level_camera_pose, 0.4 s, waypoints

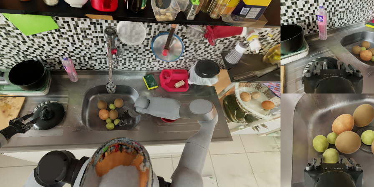R -44 1090 371, -52 85 -10, 12 18 98, 43. L -479 877 321, 35 53 77, 91 0 -41, 40. Camera 1113, 10 87 49, 99 -11 0
R489772343448585490512518598043 L380719330535553577591500459040

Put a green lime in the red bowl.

R513743347455589493507512599000
